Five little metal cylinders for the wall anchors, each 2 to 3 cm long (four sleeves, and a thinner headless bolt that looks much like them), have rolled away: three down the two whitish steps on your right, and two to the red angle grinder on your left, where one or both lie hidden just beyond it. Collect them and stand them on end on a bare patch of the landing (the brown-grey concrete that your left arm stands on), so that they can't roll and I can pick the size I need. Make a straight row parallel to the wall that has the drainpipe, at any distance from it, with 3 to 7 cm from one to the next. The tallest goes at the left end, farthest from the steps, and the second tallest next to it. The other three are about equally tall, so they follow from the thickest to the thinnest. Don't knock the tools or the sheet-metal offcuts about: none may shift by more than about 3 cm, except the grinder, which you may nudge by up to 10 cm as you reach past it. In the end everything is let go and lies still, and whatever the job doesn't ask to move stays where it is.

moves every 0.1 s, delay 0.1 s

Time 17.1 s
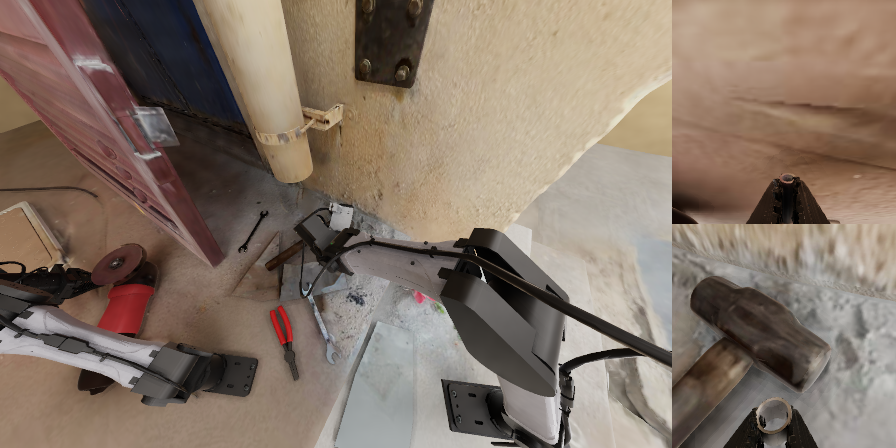C554 R498625335514560579597505478013 L316635297523590536416500554007

R497491503506501501500 L501494501
R497491503506501501500 L501494501
R497504503504501499500 L501499501
R497518503502501497500 L501504501500500498500
R497523503501501496500 L501507501
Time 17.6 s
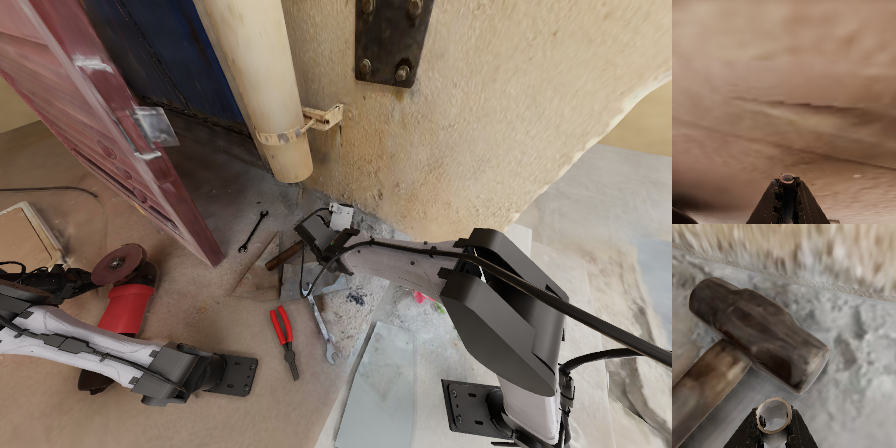C554 R498626335515560579597504478013 L316635297523590536416500554007

R496522503502501496500 L501510500
R494511505503501498500 L500512500500500497500
R493502506505501500500 L500514500500500497500
R493505506504501500500 L500512500500500497510
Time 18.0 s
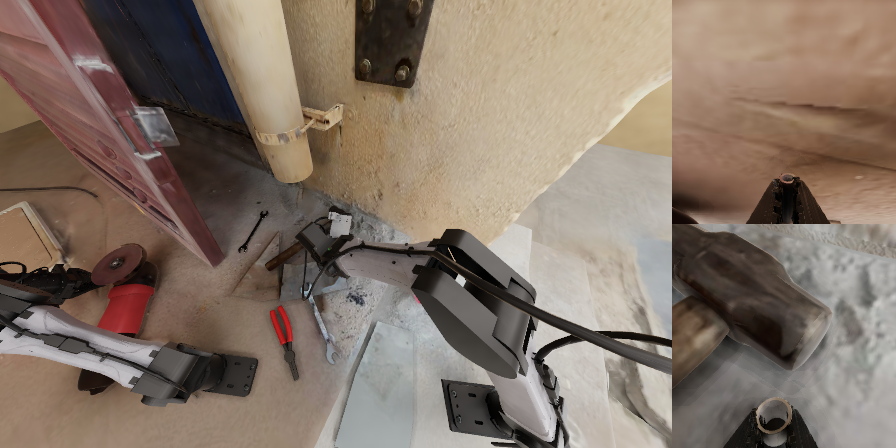C554 R499635335519562577598498478013 L316636297524590536416501554007

R495510504503501499500 L499507500500500499510
R495515504502501498500 L500503499500500499507
R496519502 L500502498
R497520501 L501502498
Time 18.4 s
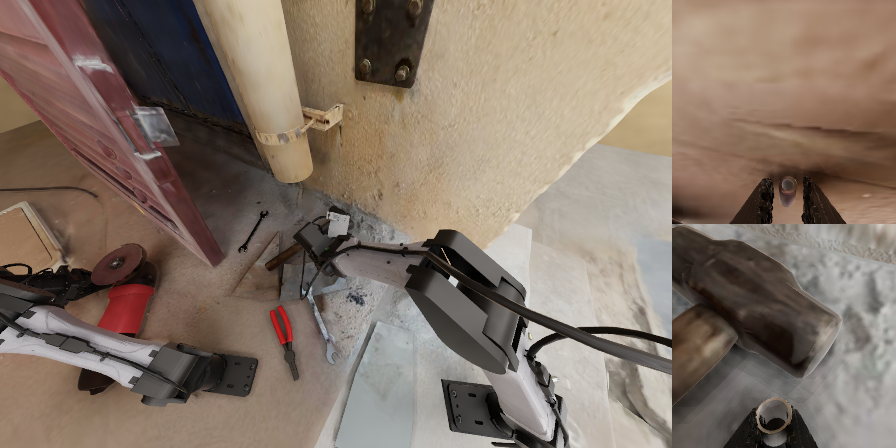C554 R498635336520559578597497477013 L316637297525590536416502554017

R498520500 L501505498
R498520500 L501508498499500498500
R498520500 L501510499
R498520499 L501512499
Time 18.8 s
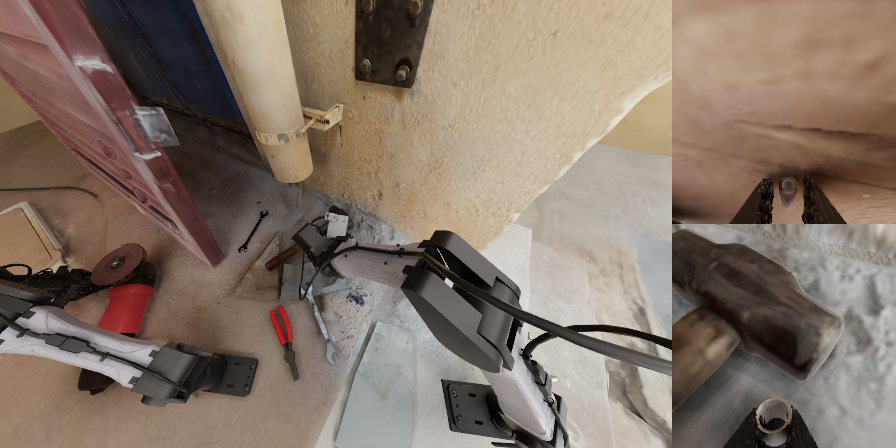C554 R498635336522558579597496476013 L316638297525590536416502554017

R498520499497498500500 L501515499499500497500
R497520499497498500500 L501516499499500497500
R497520499497498500500 L501516499499500497500
R497520499497498500500 L501516499498500497500
R497520499497498500500 L501516498498500497500
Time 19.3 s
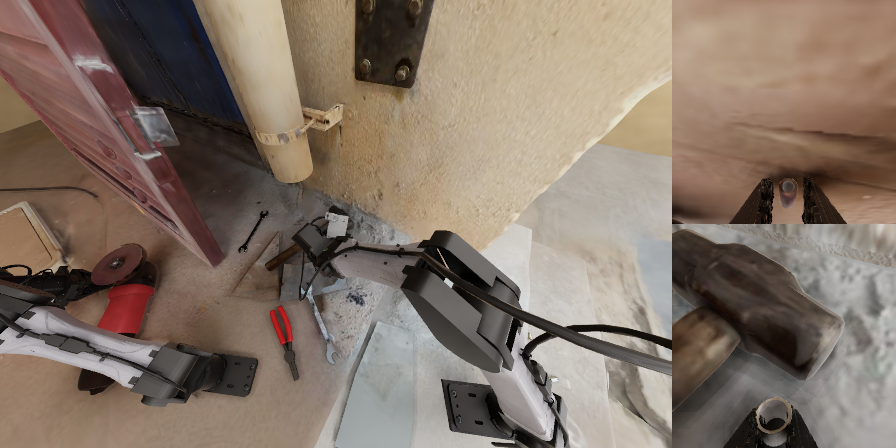C554 R498635336522558579597496476013 L316638297526589537416502553017

R497520499497498500500 L501516498498500498500
R496520498497498501500 L501516498498500498500
R497520498497498501500 L501516498498500498500
R497520498497498501500 L501516498498500498500
R497520498497498501500 L501516498498500498500
R497520498497498501500 L501516499498501498500
R496520498497498500500 L501516498498501498500
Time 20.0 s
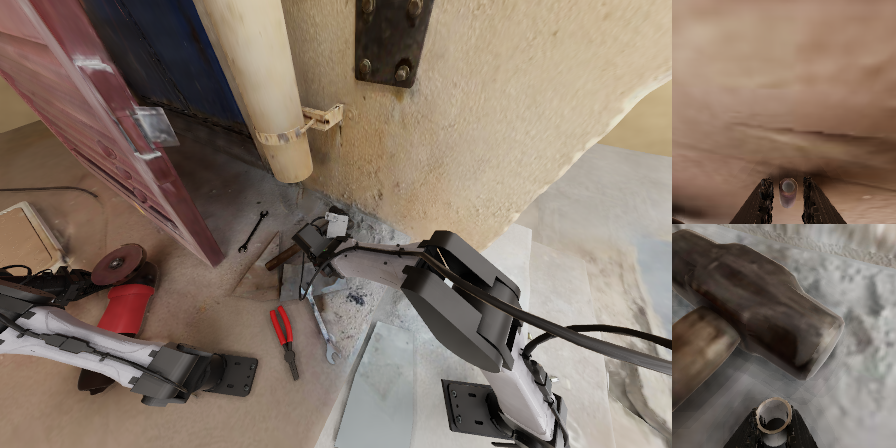C554 R498635336522558579597496476013 L316638297526589537415503553017

R497520498497498500500 L501516498498501498500
R497520498497498501500 L501516498497501498500
R497520499497498501500 L501515499497501499500
R497520498497498501500 L501515498497501499500
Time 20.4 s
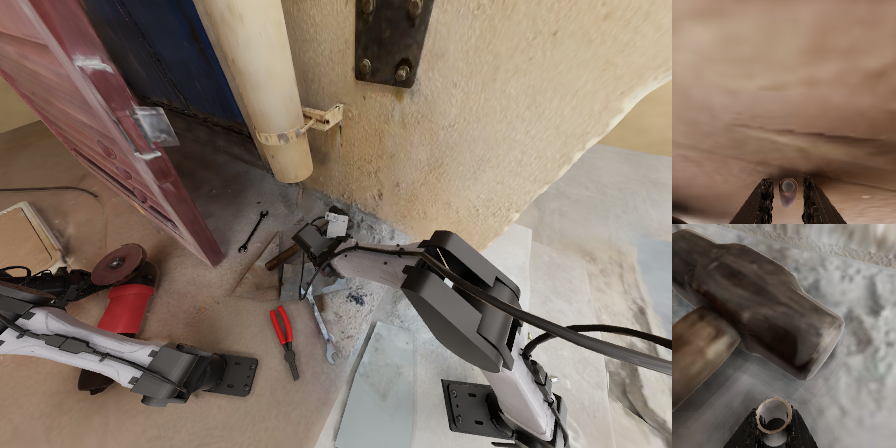C554 R498635336522558579597496476013 L316638297527589538415503553017

R496520498497498501500 L501516498497501499500
R496510498497498500500 L501509498497501499500
R497501498497498501500 L501503498497501499500
R497501499497498501514 L501503498497501499490
R496501499498498501513 L501504498497501499490
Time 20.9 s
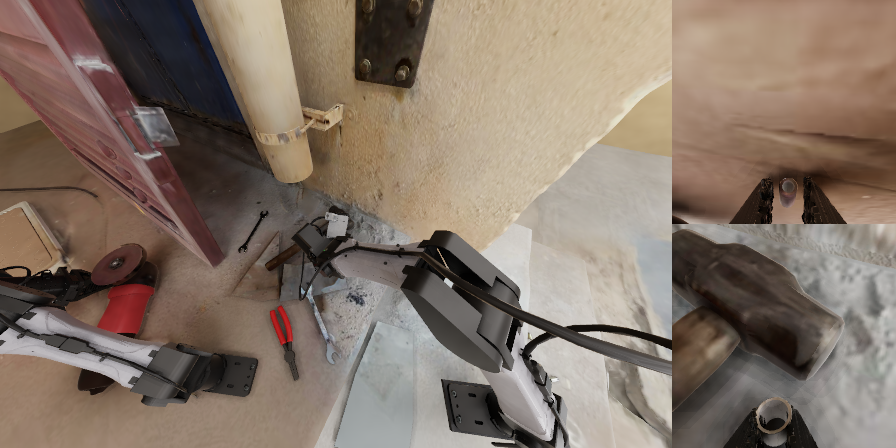C554 R498635336522558578597496476016 L316638297527588538415503553014

R496500499499499501508 L502503498497501499495
R496498501 L502504498496501499500
R497498502 L502503498496501499500
R497497502 L502503497496501499500
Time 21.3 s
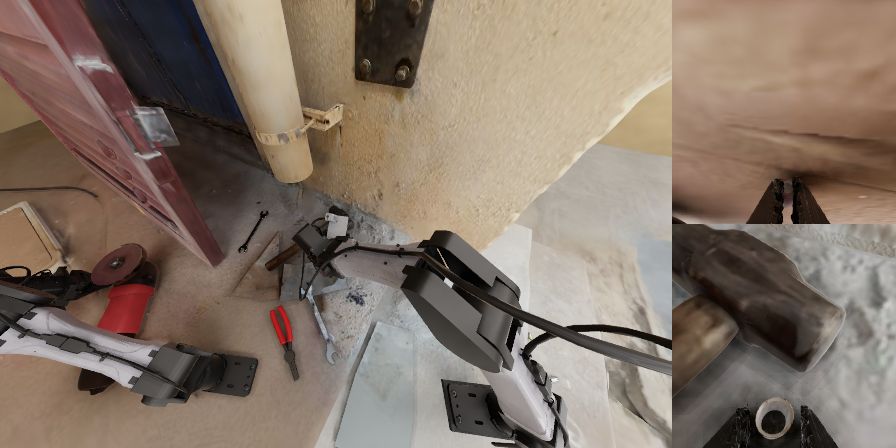C554 R498636335521560577597495477026 L316638297527588538415503553007

R496491499 L502496496497501500500
R496485496500500502500 L501489495497502500500
R504472484496500507500 L504469488498506504500
R511459472493501512500 L507450482500509508500
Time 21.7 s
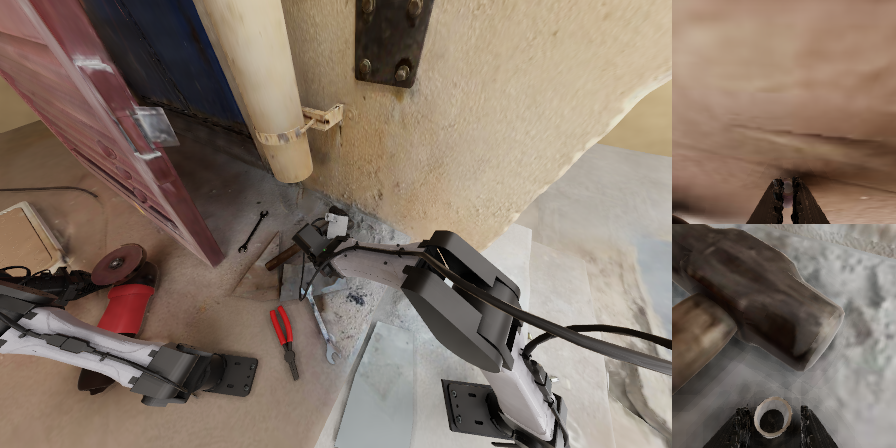C554 R498636335522560577597494477026 L316637297528589537415504553007

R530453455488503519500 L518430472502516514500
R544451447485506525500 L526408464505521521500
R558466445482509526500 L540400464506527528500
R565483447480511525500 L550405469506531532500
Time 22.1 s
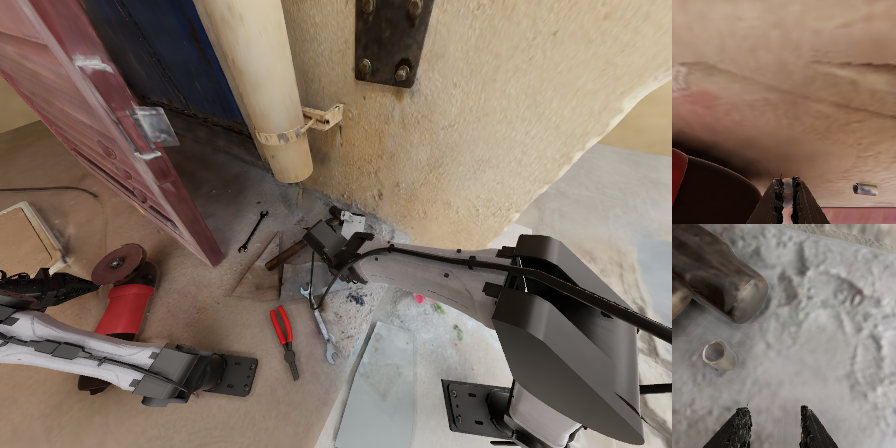C554 R508625322514573567597503477026 L323624289526590536422497563006

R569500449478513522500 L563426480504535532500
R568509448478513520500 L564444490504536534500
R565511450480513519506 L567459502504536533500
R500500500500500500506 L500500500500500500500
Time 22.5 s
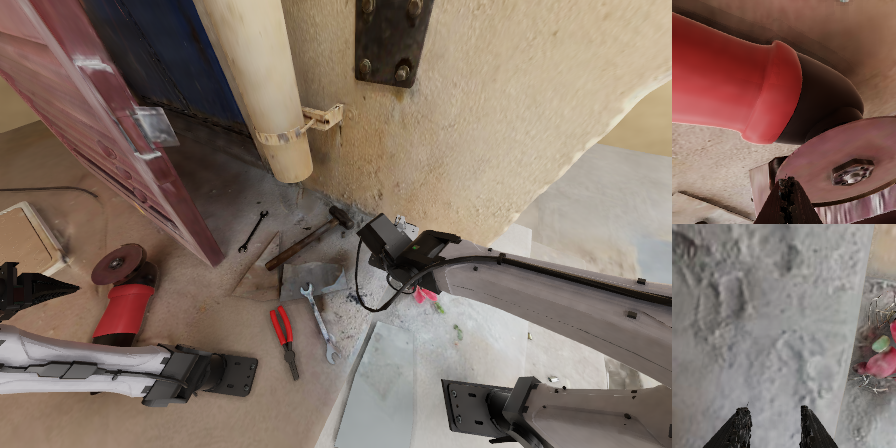C554 R533624307508587548591513461027 L346602282516592535446479581003

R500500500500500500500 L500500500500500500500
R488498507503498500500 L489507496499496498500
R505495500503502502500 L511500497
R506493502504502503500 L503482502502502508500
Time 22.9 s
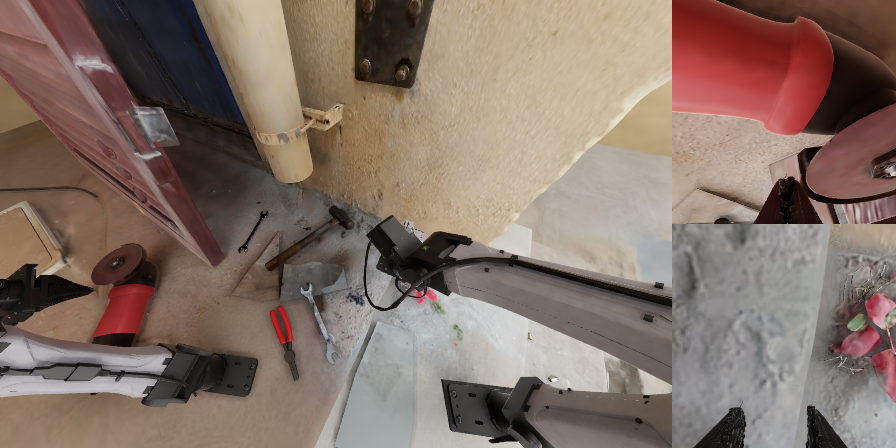C554 R535627305509590543591511459031 L349606281521592533447482583003

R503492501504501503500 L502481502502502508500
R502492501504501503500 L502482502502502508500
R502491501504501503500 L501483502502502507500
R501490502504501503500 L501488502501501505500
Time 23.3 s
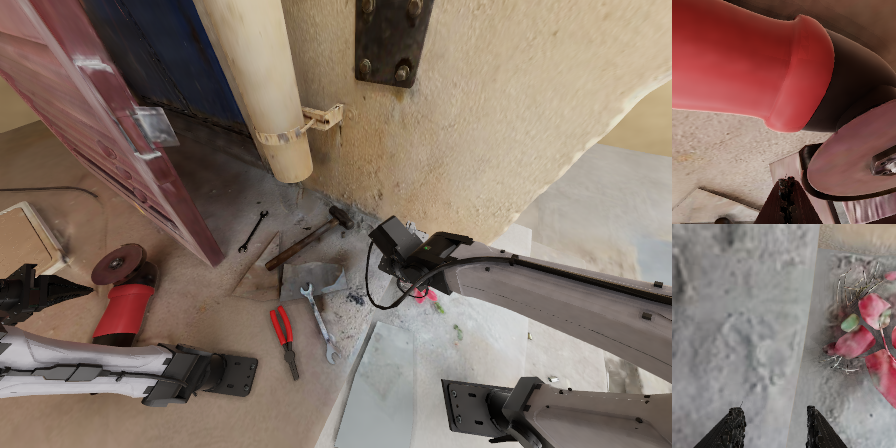C554 R536628304509590542591510459031 L350605281520592533447482583003

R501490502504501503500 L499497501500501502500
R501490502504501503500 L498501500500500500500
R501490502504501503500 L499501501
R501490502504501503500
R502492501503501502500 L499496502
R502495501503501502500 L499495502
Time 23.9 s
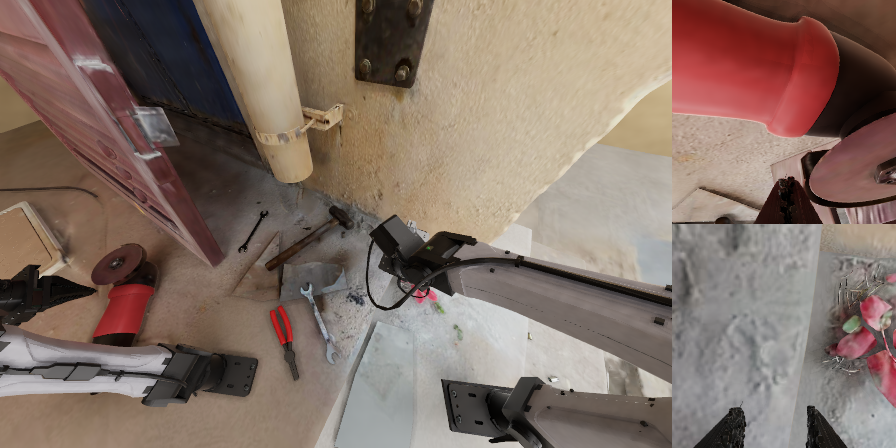C554 R536626304509590543591511459031 L350607281522592533447483583003

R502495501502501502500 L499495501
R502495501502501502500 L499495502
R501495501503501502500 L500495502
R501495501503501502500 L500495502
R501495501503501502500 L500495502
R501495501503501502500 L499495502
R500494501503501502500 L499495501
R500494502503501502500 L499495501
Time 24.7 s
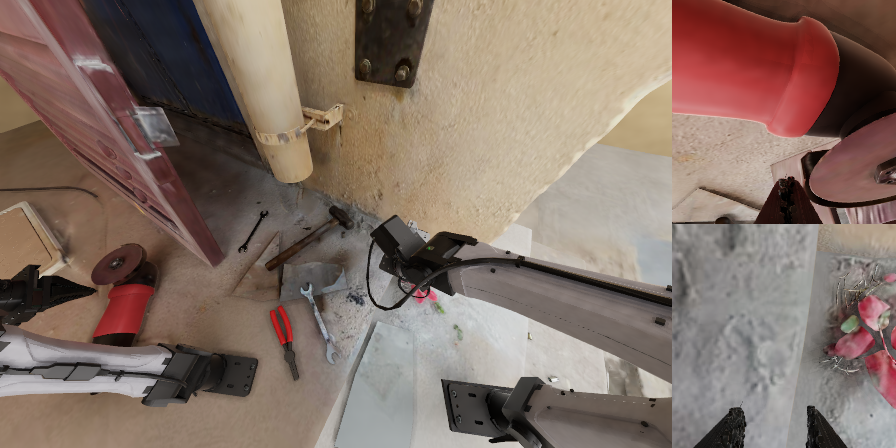C554 R537627304509590543590511459031 L350607281522592533447483583003

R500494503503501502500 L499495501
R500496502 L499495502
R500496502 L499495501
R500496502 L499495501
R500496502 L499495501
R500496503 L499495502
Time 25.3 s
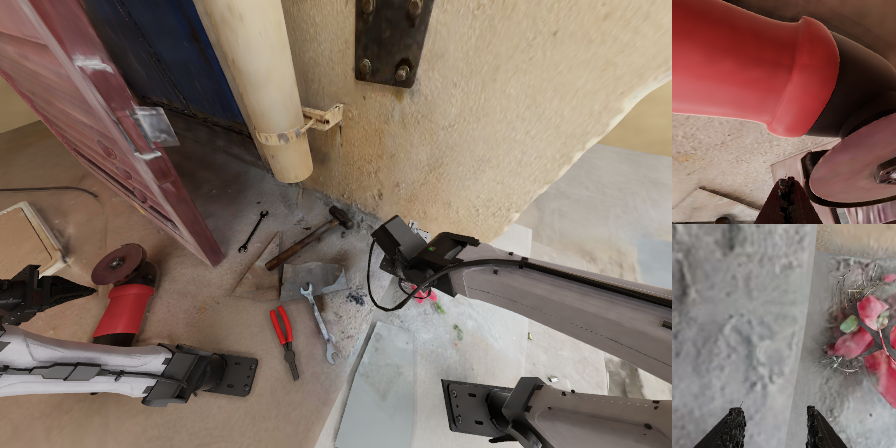C554 R537626304509590543590511459031 L350607281522592533447483583003

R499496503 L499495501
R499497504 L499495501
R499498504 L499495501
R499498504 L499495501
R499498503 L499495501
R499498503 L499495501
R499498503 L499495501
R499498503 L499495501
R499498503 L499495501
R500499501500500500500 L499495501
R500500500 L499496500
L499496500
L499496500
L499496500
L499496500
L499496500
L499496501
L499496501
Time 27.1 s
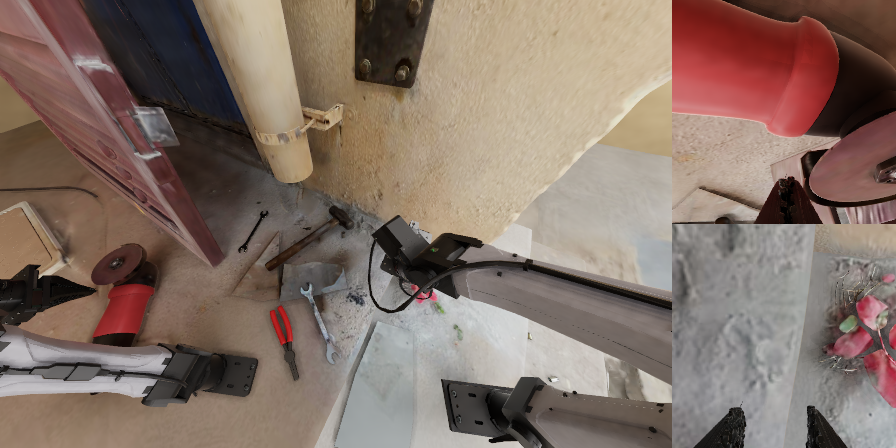C554 R537626304508589544590512459031 L350607281522592533447483583003

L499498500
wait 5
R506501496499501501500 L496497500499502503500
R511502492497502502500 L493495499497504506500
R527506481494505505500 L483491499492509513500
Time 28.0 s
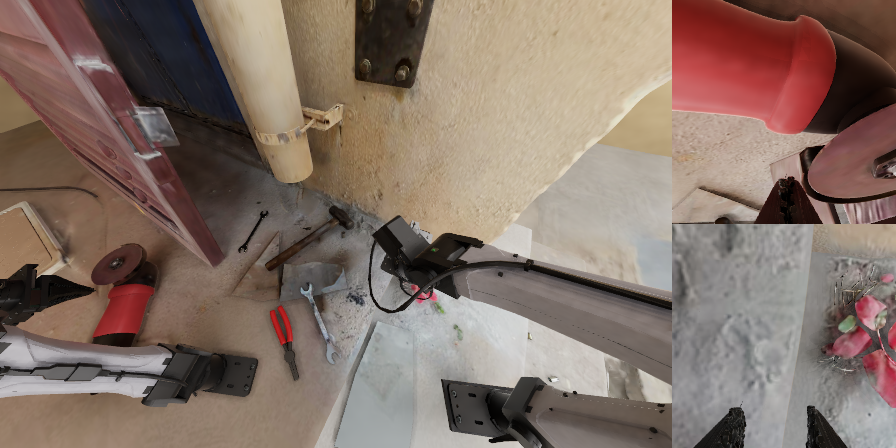C554 R538626303509590544590512458031 L349606281521592533447482583003

R538509472491507508500 L473487499488514521500
R553515462487510509500 L464488504484519527514
R560518458484511510500 L459493507481522530514
R563522454482511511500 L459500510481521528529
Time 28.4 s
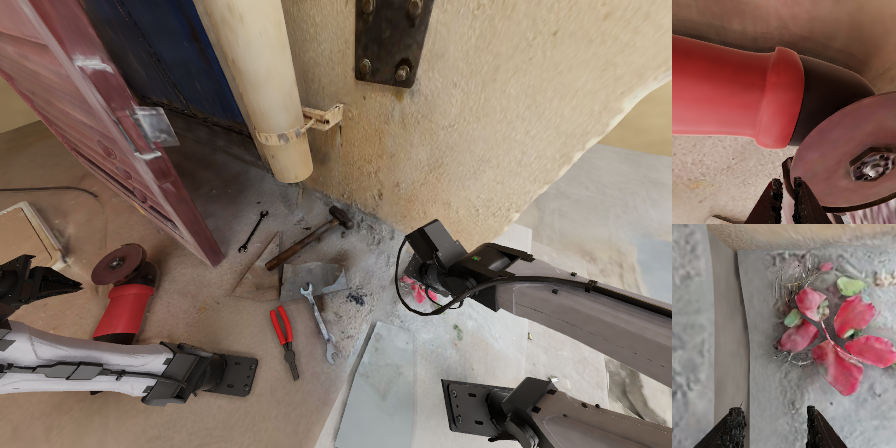C554 R553628297507592538583516446031 L344602283508597523462482591012

R564525450480510511500 L460506511482519525521
R561525449479509512500 L463512511483517522514
R559523449479508513500 L465516513484515520500
R557522451480507515505 L470518512486512515500
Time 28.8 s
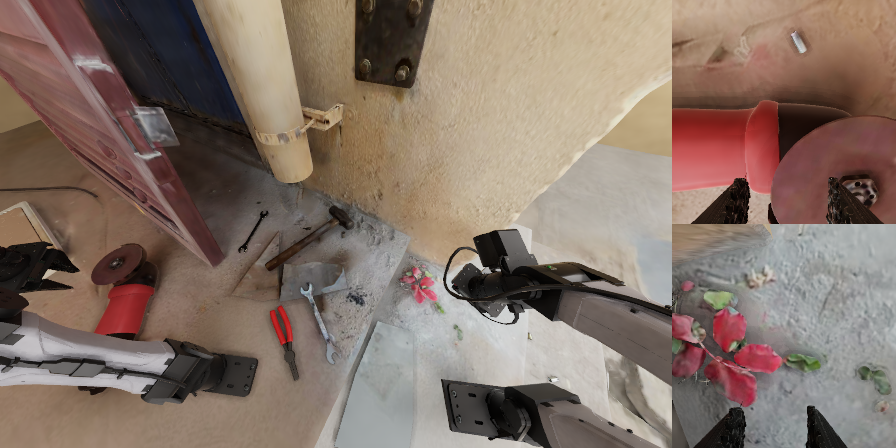C554 R579634285506597523565514426031 L337601287489599509484490598039

R556522452480505516505 L475521509488509511500
R554527453480503519500 L481520503490505506500
R553526459481501521500 L485518500492503504500
R555524468486500521500 L488517499494502502500
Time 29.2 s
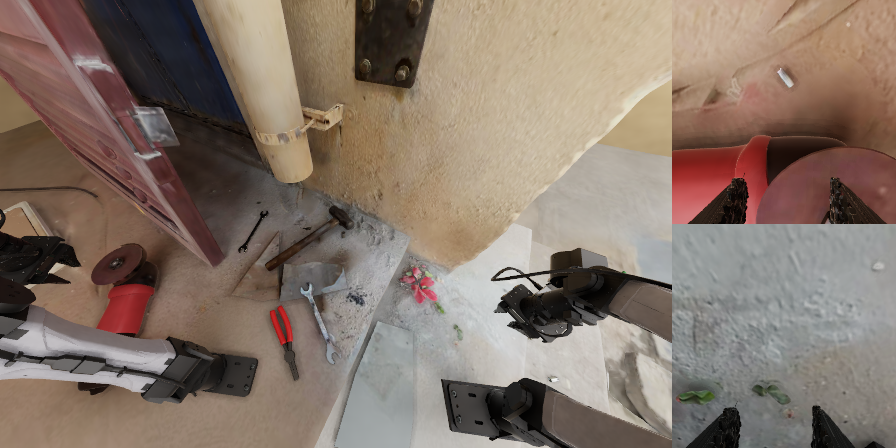C554 R604641270496600502546504412036 L333603290479598503492496600040

R557525472490499520500 L490516500495502502500
R554531469492499521500 L491517500495502501500
R551535467492500521500 L491517500495502501500
R548540467494501521500 L491515500495502501500
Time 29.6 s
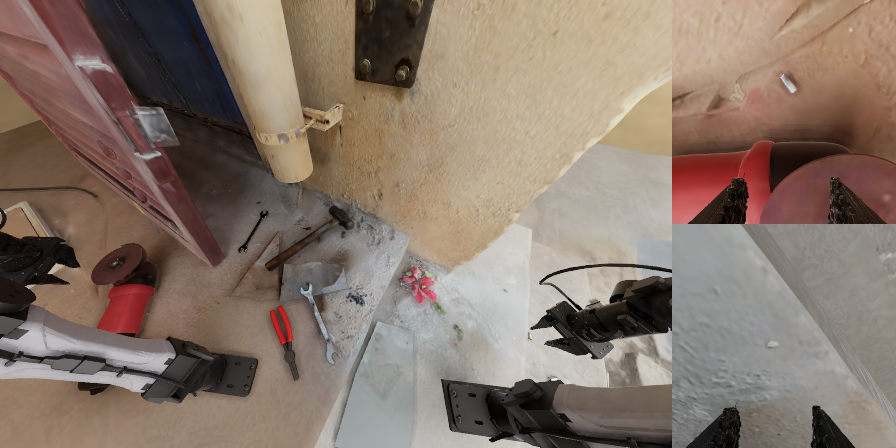C554 R628651261481598494536501407036 L333603290478598502493496600040

R545543466494501521500 L492516501495501500500
R542546465495502520500 L492516501495501500500
R538549465495504519500 L492516501496501500500
R531552466495505519500 L492515501496501500500
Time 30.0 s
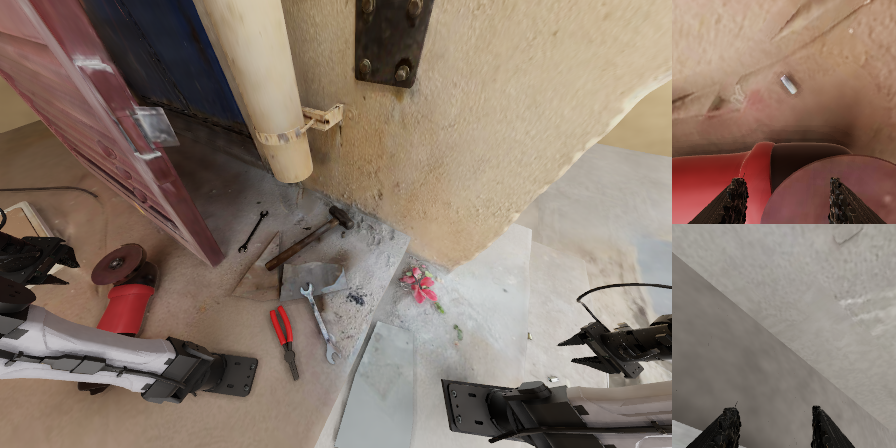C554 R652666252470595493528502404036 L332603290478598502493497600040

R526555467496506519500 L492515501496501500500
R516557470496506518500 L492515501496501500500
R506557472497507518500 L492515501496501500500
R491550479497505518500 L492515501496501500500
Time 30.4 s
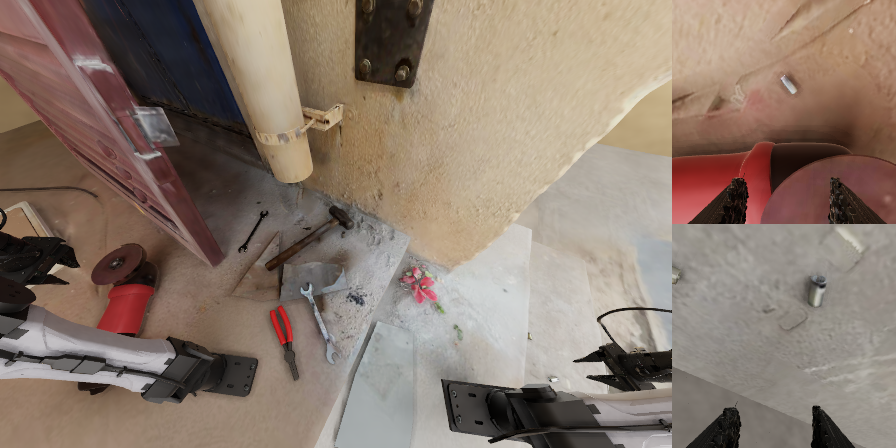C554 R671685243466594495518501402036 L332603290478598501493497600040

R483545485497504517500 L493513501496501501500
R473532492498501516500 L495508501497501501500
R470524496498500515500 L497503500
R469514497498500514500 L498502499
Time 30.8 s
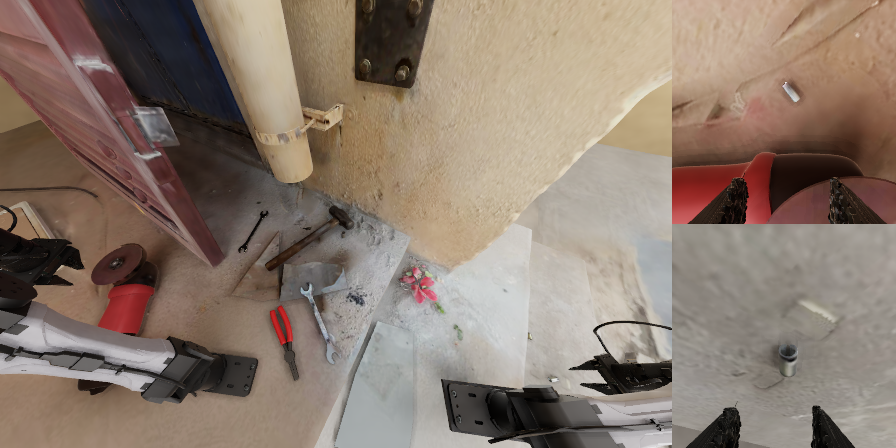C554 R675698239462592496513501401036 L331606290478598499494500600040

R472509498498500513500 L499502499
R472507498499500513500 L499502499
R471508498499500513500 L499502499
R470509497499500513500 L499502499
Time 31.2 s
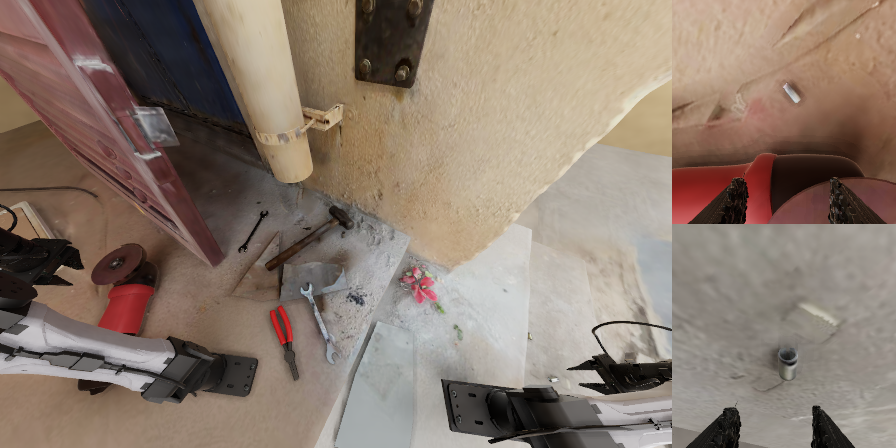C554 R676698239462592496513501401036 L331606290478598499494500600040

R469510497499500513500 L499502500
R469509497499500513500 L499502499
R469509497499500513500 L500502500
R469510497499500513500
R469509497499500513500
R469509498499500513500
R469510497499500513500
R469510497499500513500
R469509498499500513500
R469509497499500513500
R469509497499500513500
R469509497499500513500
R469510497499500513500
R469509497499500513500
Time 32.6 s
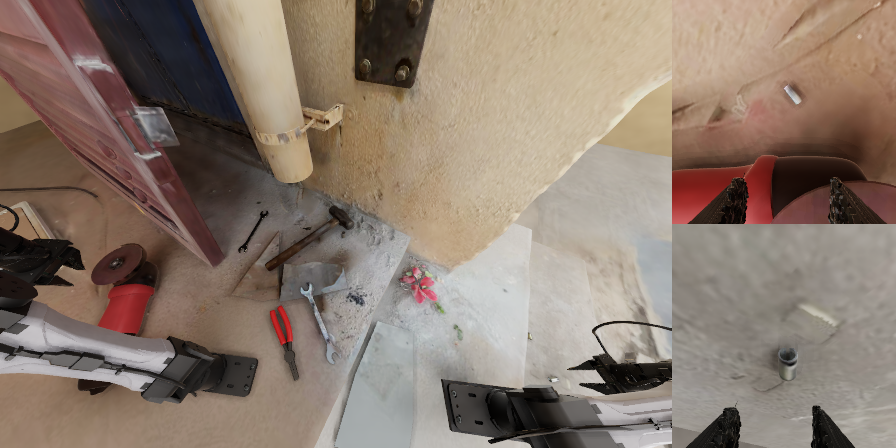C554 R675698239461592496513501401036 L331607290478597498494501600040

R472508498499500512500
R476505498499500510500
R479503498499500510500
R479503498499500509500
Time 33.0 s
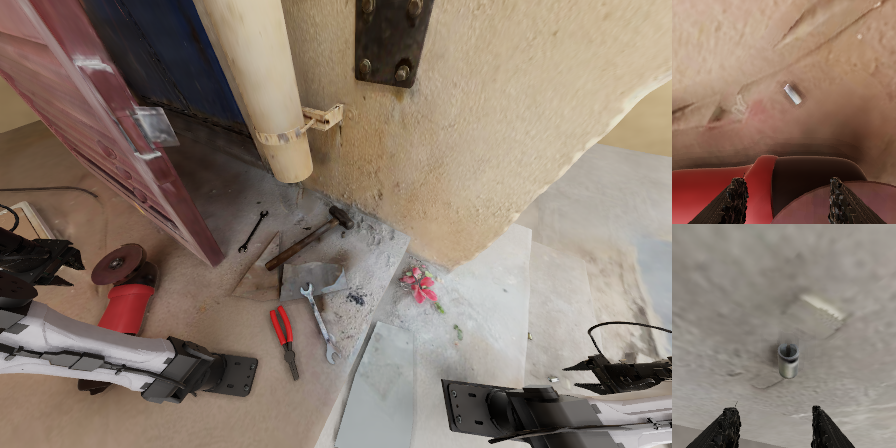C554 R673700238459591495513501401036 L331607290478597498494501600040

R479504499499500509500
R479504498499500509500
R472513494499501511500
R467520492499502513500
R465523490499502514500
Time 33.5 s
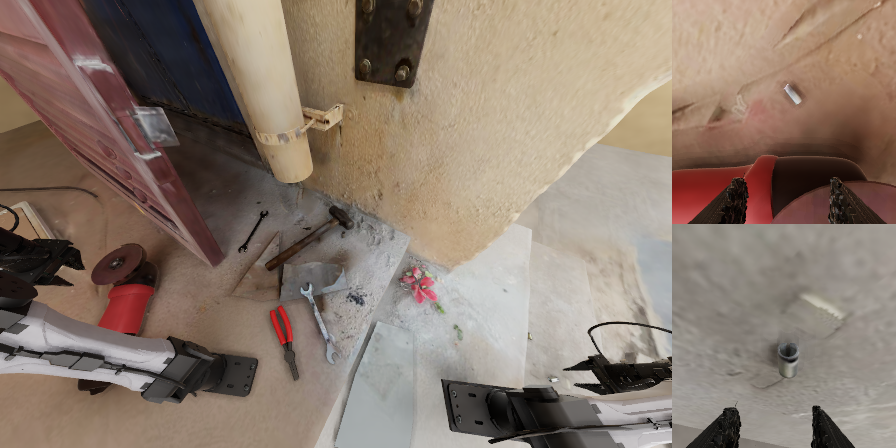C554 R673700238458591495513501401036 L331607290478597498494501600040

R469524492499502512500
R476520496499501510500
R482513499499500508500
R484510500499500507500
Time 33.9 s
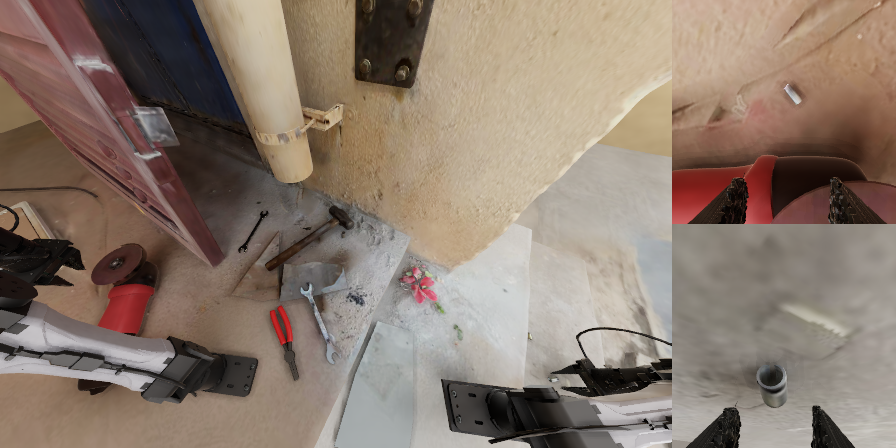C554 R669707236454589496511501401036 L331607290478597498494501600040

R481510500499500508500
R481511500499500508500
R480513499499500508500
R478510499499500509500
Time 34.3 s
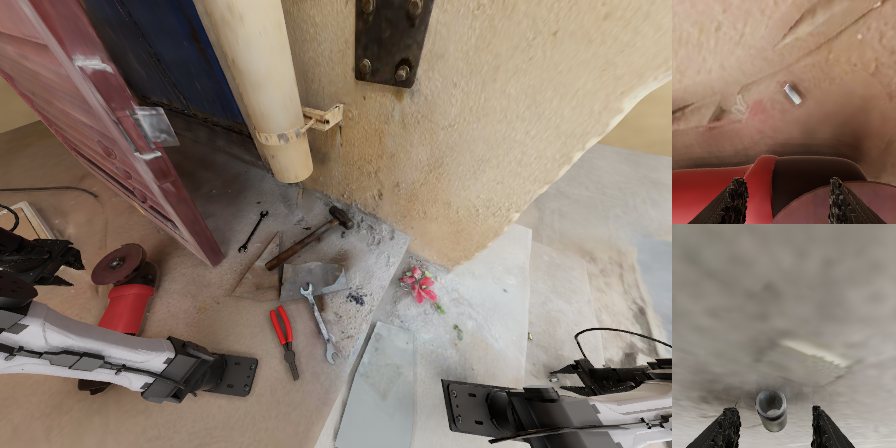C554 R670710236455589496511501401036 L331607290478597498494501600040

R479510500499500509500
R480510500499500508500
R480509499499500508500
R480509499499500508500
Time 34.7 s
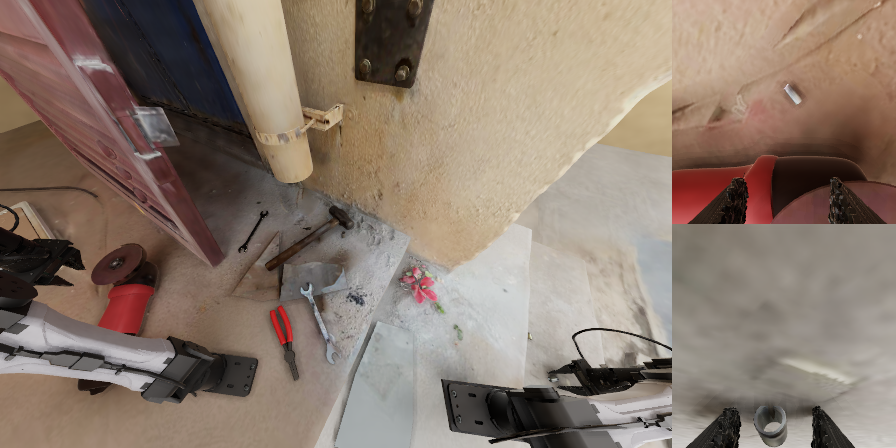C554 R669711236454589496511501401036 L331607290478597498494501600040

R480509499499500508500
R480509499499500507500
R480509499499500507500
R480509500499500507500
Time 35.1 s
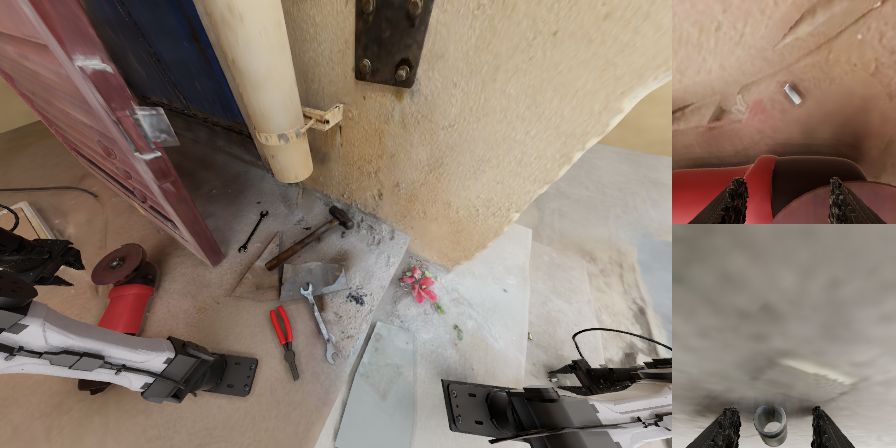C554 R669711236454589496511501401036 L331607290478597498494501600040

R480509499499500507500
R480509499499500507500
R480509499499500507500
R480509500499500507500
R480509500499500507500
R480509499499500507500
R480509499499500507500
R480509500499500507500
R480509500499500507500
R480509500499500507500
R480509499499500507500
R480509499499500507500
R481509499500500506500
R483509500500500506500
R483509500500500505500
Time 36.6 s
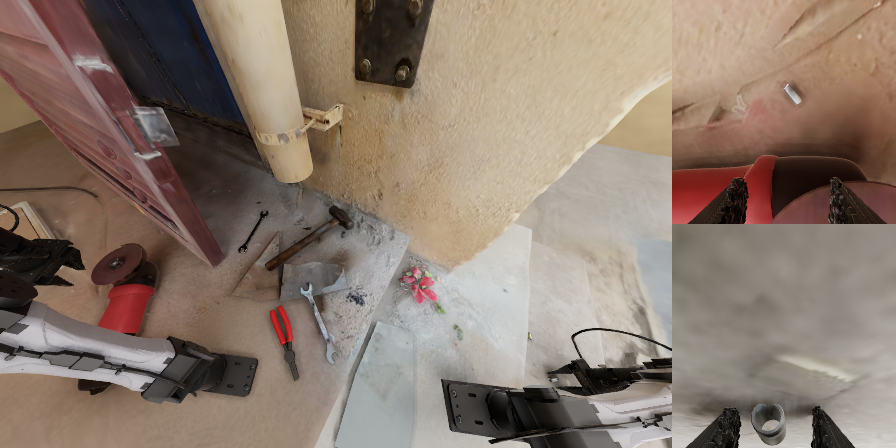C554 R669711236453588495511501401036 L331607290478597498494501600040

R483509500500500505500
R483509500500500505500
R483509500500500505500
R483506500500500505500
R483503500500500505500
R483503500500500505473
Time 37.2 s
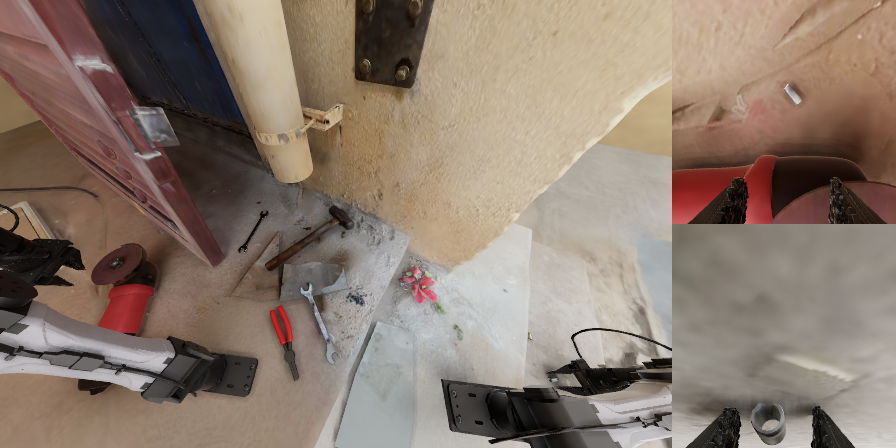C554 R668711235452587495511501401036 L331607290478597498494501600040

R488503501500500504473
R494503503501500501486
R496503504
R496503503
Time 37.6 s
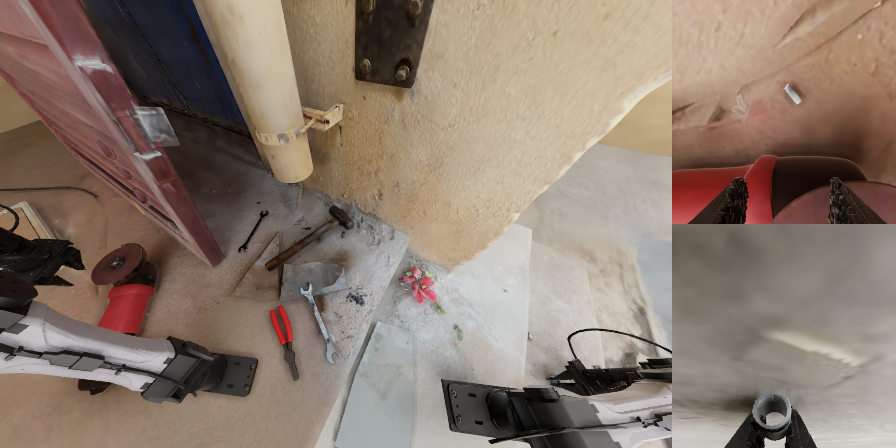C554 R665711235449586494512500401013 L331607290478597498494501600040

R497503503
R498496504502500500506 L498500499502498498500
R498489504 L496499498504495497500
R494468508505497500500 L493500496509487492500
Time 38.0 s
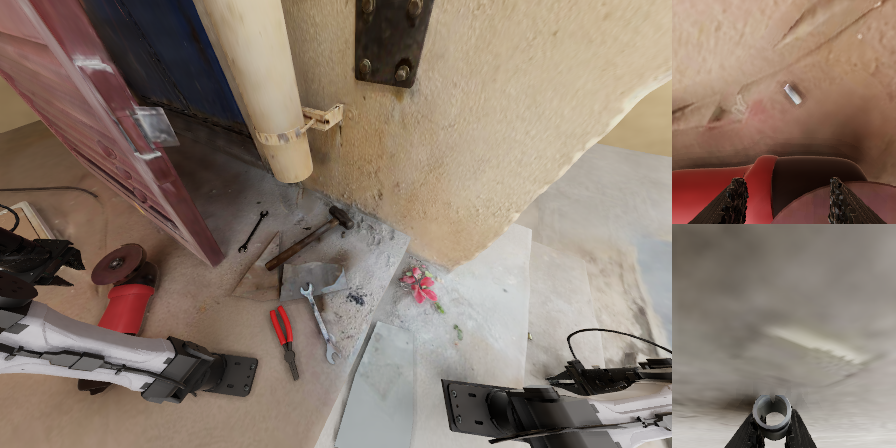C554 R664711235448585493512500401013 L331607290478598498494501600040

R496448511508493499500 L490498495515479487500
R495425519513487496500 L483502491520470482500
R501411526517483491500 L484509488522465476500
R493409535521479488500 L490519491523463470500
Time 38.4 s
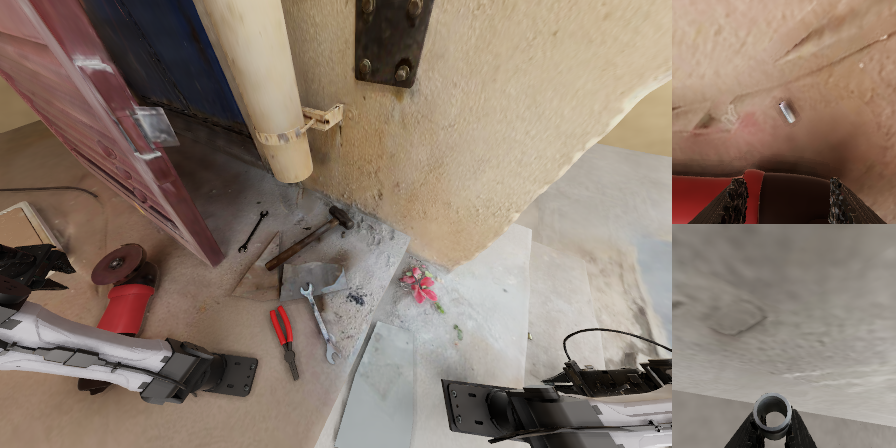C554 R653699234441580493517504402013 L323609288486599506474491596040

R484417541523478487500 L496524496524462467500
R471428544523477488500 L506519507523464467500
R464435545523478487500 L513512516521466468500
R460439548524479485500 L516510520517472473500
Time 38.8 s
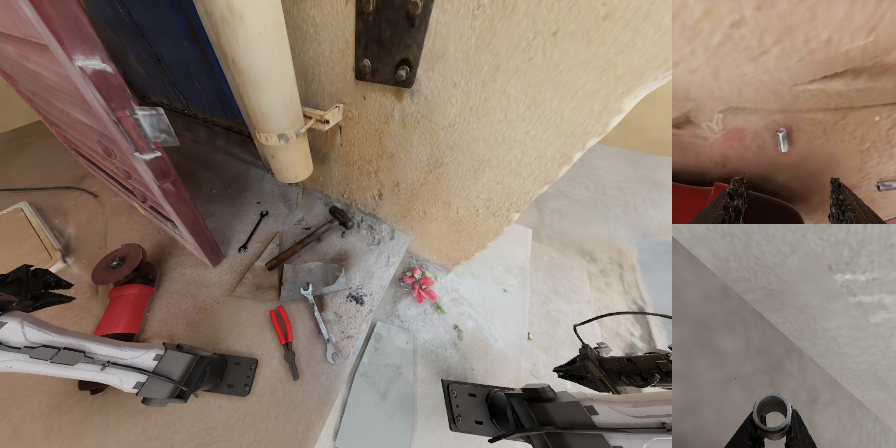C554 R643673243448585494538517409013 L318620284507597523438486577040

R458441550525480483500 L516513519514477477500
R456446553526480482500 L514512514510484483500
R452451555527480481500 L512512508507489488500
R447459557529480481500 L507507505505493492500
